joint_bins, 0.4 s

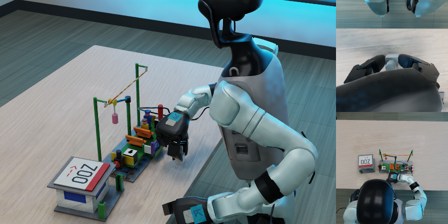R joints -27 -31 30 5 -60 -47 16, 177 -39 36, -20 0 -98, -2 100 0, 21, tips -11 68 125, -10 97 123, -47 42 56. L joints 54 9 13 -21 14 -17 1, 62 184 58, 36 -74 -57, 90 44 -1, 43, tips 12 55 127, 14 106 131, 46 40 54. Camera -291 1056 861, 37 -79 -50, -91 -42 0

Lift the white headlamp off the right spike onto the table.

127 131 130 138 118 126 116 0 128 128 128 128 128 128 128 128 128 128 128 128 128 128 128 128 108 128 128 128 128 128 128 128 128 128
